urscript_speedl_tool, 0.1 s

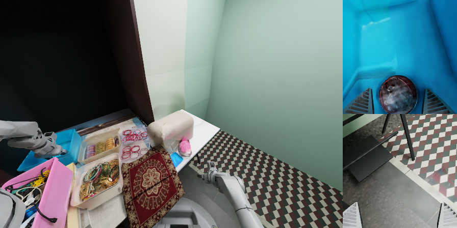R 267 851 377, 2 88 48, 100 -2 -1, 119. L -794 615 398, -36 89 26, 87 23 43, 77. Base. Camera 651, -1 55 84, 100 2 0

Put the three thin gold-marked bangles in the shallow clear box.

speedl(in_tool([0.000, 0.000, 0.000, 0.00, 0.00, 0.00]), a=5) # right
rq_move(2) # right
speedl(in_tool([0.018, -0.004, -0.061, 0.00, 0.00, 0.00]), a=5) # left
rq_move(85) # left
set_base([0.000, 0.000, 0.00])
